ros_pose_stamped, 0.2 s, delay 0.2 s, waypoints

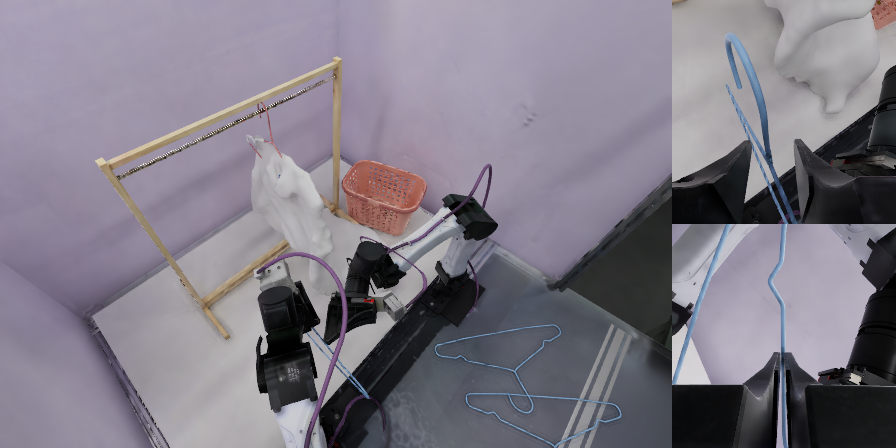R 77 158 309, -55 83 11, 24 3 97, 3. L 178 157 308, 61 -56 -55, -48 -82 30, 35. Camera -105 333 990, 44 -46 -77, -72 -70 0
right_pose: {position: {x: 0.0772, y: 0.1575, z: 0.3088}, orientation: {x: 0.120, y: -0.655, z: -0.687, w: 0.290}}
right_gripper: {position: 0.0031}
left_pose: {position: {x: 0.1781, y: 0.1573, z: 0.3078}, orientation: {x: 0.866, y: -0.162, z: 0.401, w: 0.249}}
left_gripper: {position: 0.0353}

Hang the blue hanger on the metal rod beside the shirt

right_pose: {position: {x: 0.0764, y: 0.1572, z: 0.3087}, orientation: {x: 0.117, y: -0.656, z: -0.684, w: 0.296}}
right_gripper: {position: 0.0000}
left_pose: {position: {x: 0.1793, y: 0.1585, z: 0.3037}, orientation: {x: 0.869, y: -0.155, z: 0.399, w: 0.248}}
left_gripper: {position: 0.0000}
